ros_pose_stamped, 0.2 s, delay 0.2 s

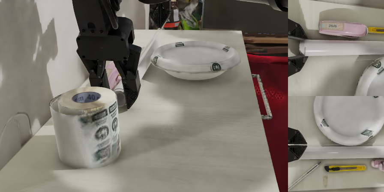R 511 -175 88, 0 14 -99, 100 -1 -1, 1. L 538 171 18, 0 -34 -94, -100 2 0, 34. Camera 367 759 286, 19 -90 -40, -98 -19 -3
right_pose: {position: {x: 0.5109, y: -0.1750, z: 0.0875}, orientation: {x: -0.710, y: -0.700, z: -0.049, w: 0.053}}
right_gripper: {position: 0.0011}
left_pose: {position: {x: 0.5376, y: 0.1712, z: 0.0176}, orientation: {x: 0.691, y: -0.702, z: 0.123, w: 0.123}}
left_gripper: {position: 0.0342}

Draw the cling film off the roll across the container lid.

right_pose: {position: {x: 0.4587, y: -0.1747, z: 0.1085}, orientation: {x: -0.709, y: -0.701, z: -0.052, w: 0.054}}
right_gripper: {position: 0.0000}
left_pose: {position: {x: 0.5378, y: 0.1713, z: 0.0176}, orientation: {x: 0.691, y: -0.702, z: 0.124, w: 0.123}}
left_gripper: {position: 0.0202}
